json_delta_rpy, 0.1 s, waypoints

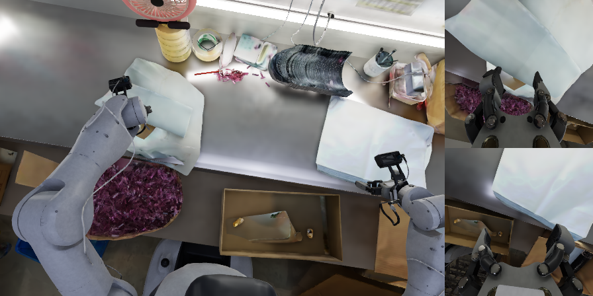R 462 -483 178, 39 16 -91, 36 -93 0, 120. L 564 353 118, 30 16 -94, 46 -89 0, 60. Camera 300 59 1071, 19 -3 -98, 16 -98 6

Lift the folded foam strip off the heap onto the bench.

{"right": {"position": {"x": -0.4, "y": 0.3, "z": -0.2}, "rotation": {"roll": -0.2, "pitch": 0.3, "yaw": -0.4}, "grip": 1.00}, "left": {"position": {"x": 0.3, "y": -0.2, "z": -5.1}, "rotation": {"roll": -0.3, "pitch": 0.5, "yaw": -0.3}}}
